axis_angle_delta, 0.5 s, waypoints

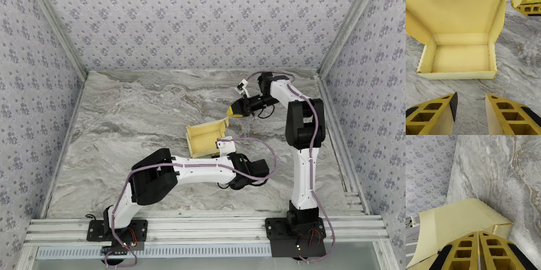R 422 -99 104, -11 90 -41, 33 -36 -87, 0. L 241 -59 89, 77 18 -61, 23 -97 1, 30. Camera -186 15 942, 52 -1 -86, -1 -100 0

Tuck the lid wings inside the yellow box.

right position: 0.0 0.0 0.0; rotation: 0.98 0.18 0.05 0.1
left position: 0.2 -0.3 -0.1; rotation: 0.39 -0.91 0.14 5.5; gripper: 3.1
